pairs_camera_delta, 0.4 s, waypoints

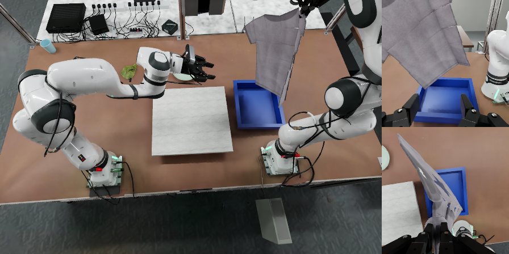R 437 -440 755, 1 39 92, 100 7 -4, 13. L 106 -270 950, 93 9 36, 6 93 -37, 64. Camera 1193, 0 -38 -93

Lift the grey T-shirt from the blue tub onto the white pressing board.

R: position x=+0 y=+7 z=-7 rotation rx=-6.2 ry=-6.6 rz=-20.1 grip=-13 | L: position x=+0 y=+0 z=+0
